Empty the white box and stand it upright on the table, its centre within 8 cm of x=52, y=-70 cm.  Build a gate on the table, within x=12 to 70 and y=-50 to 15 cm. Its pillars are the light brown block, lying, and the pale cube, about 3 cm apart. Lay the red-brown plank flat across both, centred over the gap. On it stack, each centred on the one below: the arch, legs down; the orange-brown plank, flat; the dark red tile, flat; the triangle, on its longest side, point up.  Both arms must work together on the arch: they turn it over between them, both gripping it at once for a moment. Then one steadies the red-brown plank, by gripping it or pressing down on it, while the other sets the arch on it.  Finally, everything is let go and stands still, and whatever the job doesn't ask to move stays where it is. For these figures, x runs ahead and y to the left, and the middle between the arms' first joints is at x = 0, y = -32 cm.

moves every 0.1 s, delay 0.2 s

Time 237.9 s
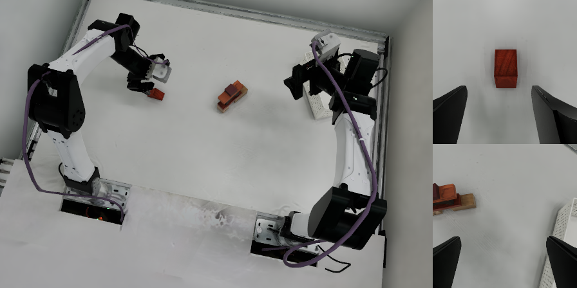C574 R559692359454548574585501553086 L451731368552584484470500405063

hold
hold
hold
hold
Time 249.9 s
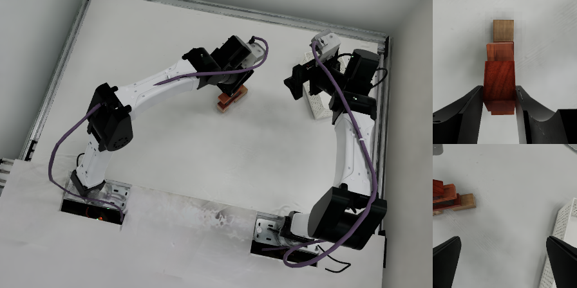C574 R559692359454548574585501553086 L516720363540584537567500426029

L499500499500500501523
L499500499500500501523
L499500499499500501520
hold
hold
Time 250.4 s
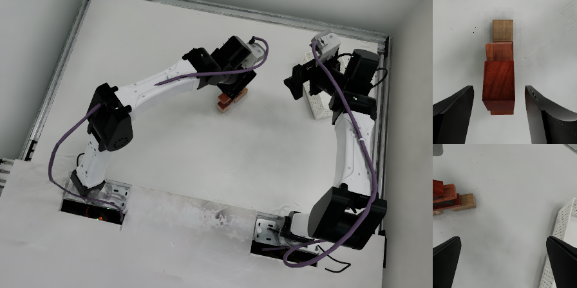C574 R559692359454548574585501553086 L516720363541584537567500426051

hold
hold
hold
L501499502
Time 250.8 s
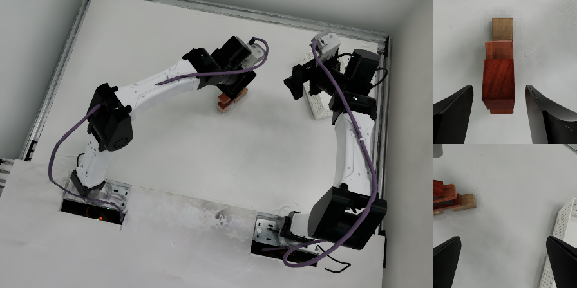C574 R559692359454548574585501553086 L515720362540584536567500426051

L499488499
L495478496
L483466486
L473454476
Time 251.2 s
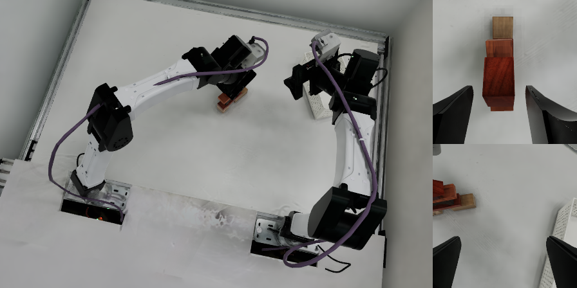C574 R559692359454548574585501553086 L515718362540585536567500426051

L466457469501500499535
L461472464500500500535
L460494463499500502525
L463508467498500504500
